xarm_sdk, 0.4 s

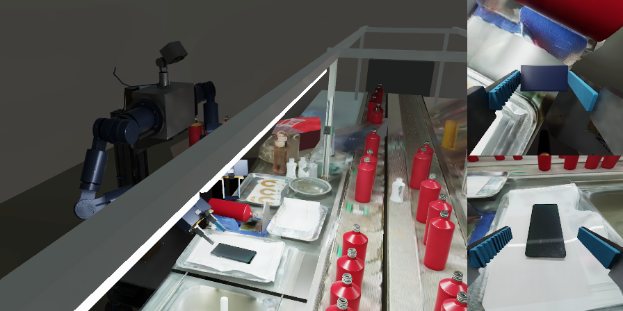R 433 -436 74, 83 -5 -56, -7 -100 -2, 89. L 357 -77 64, 20 -41 -89, -88 -47 2, 63. Camera 950 -1677 881, -32 88 -34, 94 34 0
right.set_servo_cartesian([432.9, -435.7, 74.0, -178.2, -56.0, -5.6])
right.set_gripper_position(824)
left.set_servo_cartesian([357.5, -77.2, 64.2, 178.9, -27.3, -61.2])
left.set_gripper_position(580)

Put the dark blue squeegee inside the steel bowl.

right.set_servo_cartesian([432.9, -435.6, 74.1, -178.2, -56.0, -5.6])
right.set_gripper_position(820)
left.set_servo_cartesian([420.3, -39.6, 58.4, 180.9, -25.1, -52.3])
left.set_gripper_position(455)
